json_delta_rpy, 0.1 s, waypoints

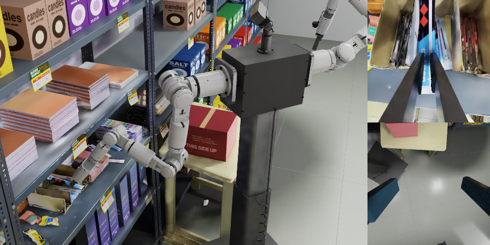R 260 -497 544, 28 2 -96, 61 -78 16, 94. L 243 789 97, 36 49 -80, 77 -63 -4, 8. Base. Head 54 46. Camera -1430 1031 1348, 78 -37 -50, -42 -91 0

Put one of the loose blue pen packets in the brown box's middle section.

{"right": {"position": {"x": -0.1, "y": -0.1, "z": -0.2}}, "left": {"position": {"x": 3.4, "y": 2.8, "z": -10.4}, "rotation": {"roll": 1.4, "pitch": -0.3, "yaw": 0.5}, "grip": 0.00}, "head": {"pan": -0.3, "tilt": 0.0}}
